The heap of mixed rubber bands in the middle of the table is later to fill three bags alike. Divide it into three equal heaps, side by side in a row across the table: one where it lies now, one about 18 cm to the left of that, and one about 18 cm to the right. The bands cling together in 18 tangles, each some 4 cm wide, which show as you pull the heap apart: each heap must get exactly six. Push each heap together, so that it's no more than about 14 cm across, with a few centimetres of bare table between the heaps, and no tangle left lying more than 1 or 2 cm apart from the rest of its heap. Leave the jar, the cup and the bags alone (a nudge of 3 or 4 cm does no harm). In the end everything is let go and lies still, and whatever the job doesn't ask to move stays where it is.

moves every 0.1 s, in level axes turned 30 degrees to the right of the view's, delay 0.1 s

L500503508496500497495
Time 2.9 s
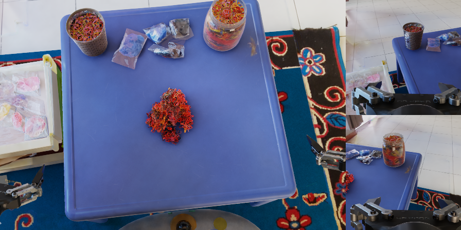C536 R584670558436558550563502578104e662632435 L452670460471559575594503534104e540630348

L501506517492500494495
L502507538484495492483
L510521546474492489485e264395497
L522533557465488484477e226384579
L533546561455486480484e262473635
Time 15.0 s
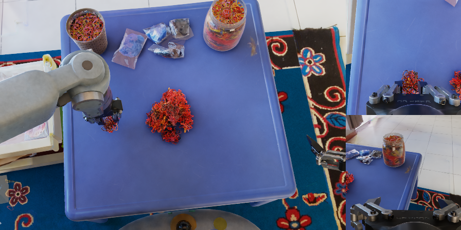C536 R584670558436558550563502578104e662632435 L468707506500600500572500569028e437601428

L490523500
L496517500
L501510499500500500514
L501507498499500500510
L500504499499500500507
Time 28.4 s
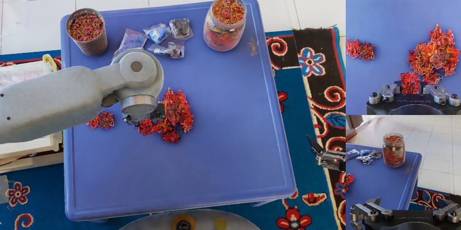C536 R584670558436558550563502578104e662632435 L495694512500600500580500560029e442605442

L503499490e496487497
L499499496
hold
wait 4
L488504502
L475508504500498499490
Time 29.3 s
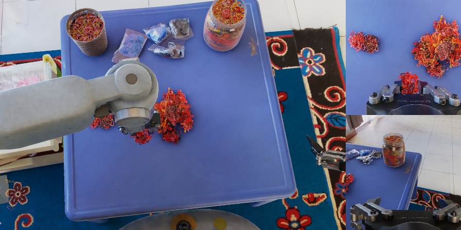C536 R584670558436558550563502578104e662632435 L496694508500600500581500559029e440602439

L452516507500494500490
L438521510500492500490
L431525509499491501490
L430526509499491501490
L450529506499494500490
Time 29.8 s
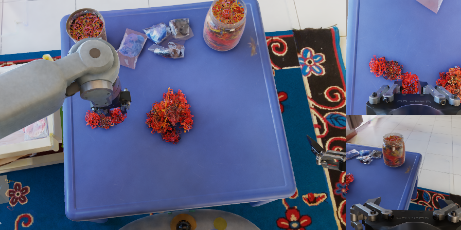C536 R584670558436558550563502578104e662632435 L471702512501600500575499566029e438602432

L467531502499496500490
L488526499
L497519499
L501510500500500500514
L501506499500500500510
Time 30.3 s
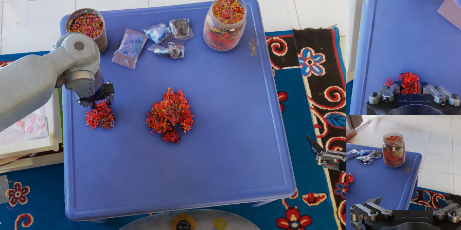C536 R584670558436558550563502578104e662632435 L460714513501600500572499570031e439605432

L501503499500500500507
L500502499
hold
hold
L501493500
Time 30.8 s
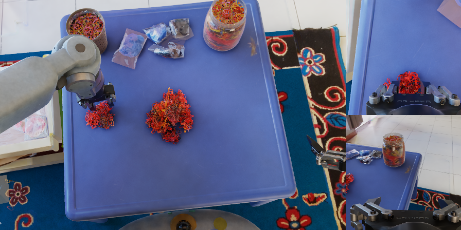C536 R584670558436558550563502578104e662632435 L460714513501600500572499570038e439605432

L501484500
L514474501500502500500
L527469503500503500500
L547472504501505500507
L557477504501506500507
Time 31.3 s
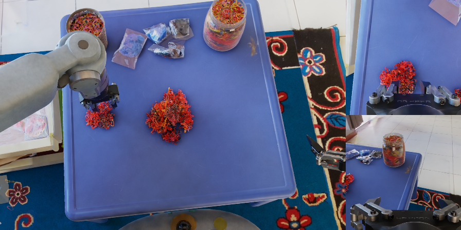C536 R584670558436558550563502578104e662632435 L468704513500600499573501568040e439603434

L564481502501507499508
L562481503501507499505
L559481502501506499506
L557481503501506500500
L542486502500505500500
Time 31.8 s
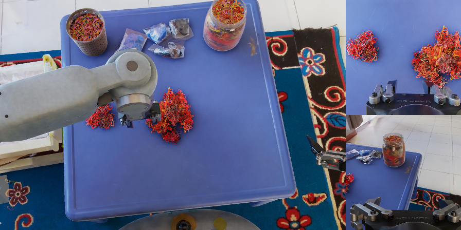C536 R584670558436558550563502578104e662632435 L495697513500600499579500562049e442603443

L528491502500504499500
L510496502
L504497501e500494504
L501498501e499494502
hold
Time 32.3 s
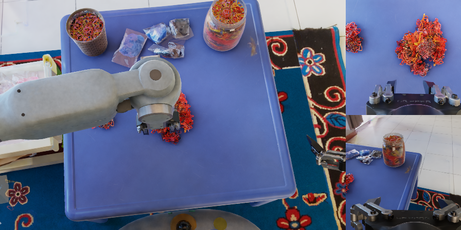C536 R584670558436558550563502578104e662632435 L504693513501600499581500558051e444604449

hold
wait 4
L504509504500498500500
L507518508500497500500
L511537513500494500500
L512550518500491501500
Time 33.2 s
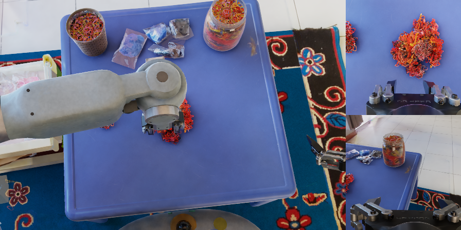C536 R584670558436558550563502578104e662632435 L508700517501600501579499562051e446606452

L508545509499494500500
L501533502499497500500
L496520499
L499513499
L498507500499500500481
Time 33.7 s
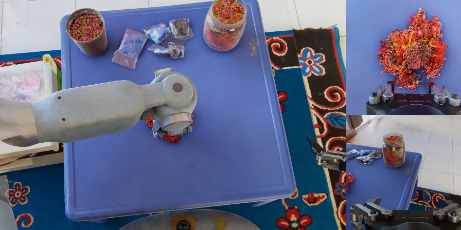C536 R584670558436558550563502578104e662632435 L510714520501600500575499566051e451614456

L498504500499500500481
L499502499500500500473
L499502499500500500482
L499502499500500500484
L499502499500500500484
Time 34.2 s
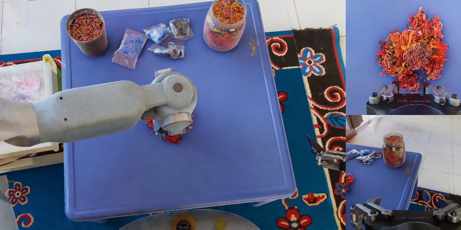C536 R584670558436558550563502578104e662632435 L510716520501600500575499566036e451613456

L499501500500500500484
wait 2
L500491500
L502482500500501500490
L495465495500503500490
L487454489501504500490
L475455481502505500490
L470462473501506500490
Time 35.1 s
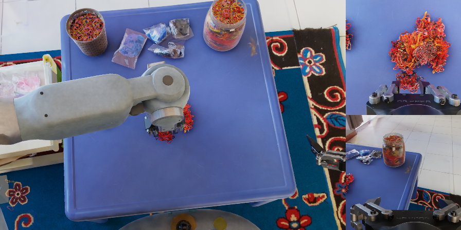C536 R584670558436558550563502578104e662632435 L505703515501600499578500563036e447608452

L476475478501505500490
L487483488501503500490
L497491495
L499495500
L501498501
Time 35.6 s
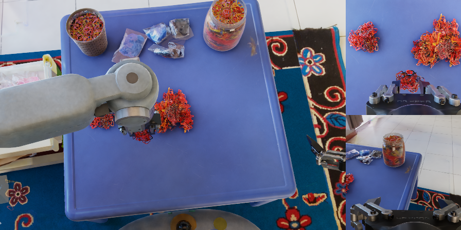C536 R584670558436558550563502578104e662632435 L497694507500600499581500559036e440601440

L501498501
L501498501
L501498501
L501498501
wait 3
L500500500500500500488
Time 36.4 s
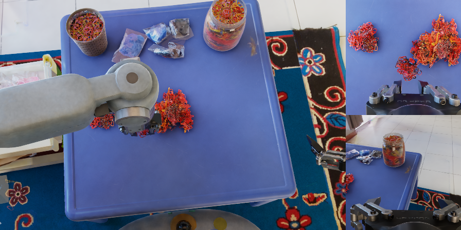C536 R584670558436558550563502578104e662632435 L497693507500600499581500559026e440601440

hold
hold
hold
hold
L508500506500500500534
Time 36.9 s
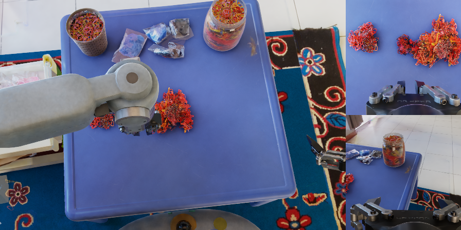C536 R584670558436558550563502578104e662632435 L497693507500600499581500559019e440601441

L515500511500501500534
L521500515500501500525
L520501516500499500507
L513501511
L504501504e502496506
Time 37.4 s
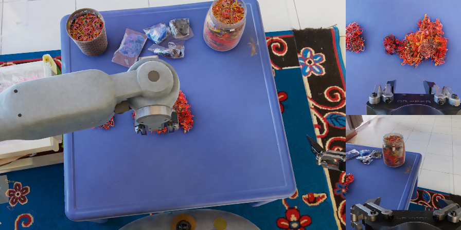C536 R584670558436558550563502578104e662632435 L505693513500600500581500558052e443602449

Le499495502
hold
hold
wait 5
L492505502500498500500
L485510505500495500500
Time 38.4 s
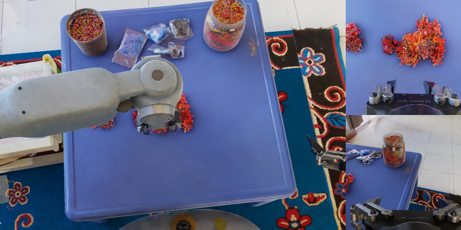C536 R584670558436558550563502578104e662632435 L505693514501600500581500559052e444601450

L469520509500489500500
L458528512500485500500
L454536511499484501500
L458539510499484501500
L475534505499489500500e505524492
